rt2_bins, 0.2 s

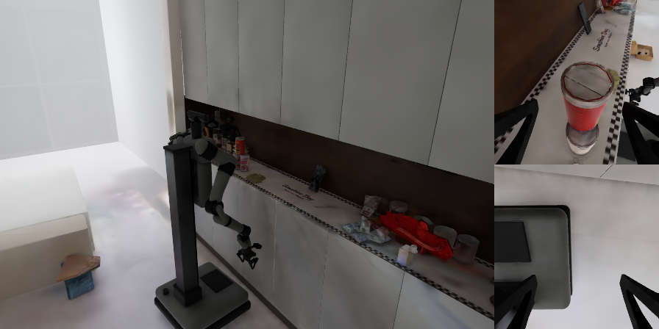R 180 -271 -429, 8 0 -100, 0 -100 0, 89. L 495 216 238, 21 -88 -42, -97 -24 1, 90. Base. Camera -939 -1531 849, 62 70 -34, 75 -66 0

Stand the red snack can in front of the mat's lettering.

0 128 128 128 128 128 128 2 127 109 111 128 130 127 2 128 128 128
